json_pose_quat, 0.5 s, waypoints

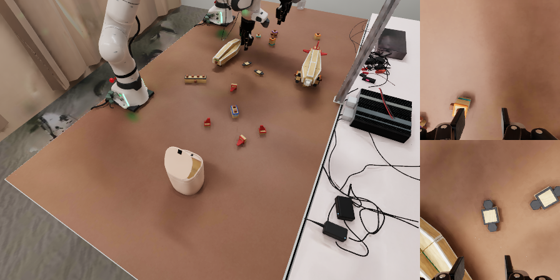R 391 22 142, -9 6 -99, 73 -68 -10, 49. L 511 276 203, -1 0 -100, -21 -98 1, 45. Camera 861 -1146 848, -33 52 -78, 87 50 -3
{"right": {"position": [0.391, 0.022, 0.142], "rotation": [0.043, -0.915, -0.399, 0.030], "gripper": 0.049}, "left": {"position": [0.511, 0.276, 0.203], "rotation": [0.002, 0.994, -0.105, -0.004], "gripper": 0.045}}

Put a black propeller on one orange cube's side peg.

{"right": {"position": [0.406, 0.055, 0.068], "rotation": [-0.003, -0.883, -0.469, -0.001], "gripper": 0.050}, "left": {"position": [0.544, 0.340, 0.195], "rotation": [0.003, 1.000, 0.027, -0.001], "gripper": 0.050}}
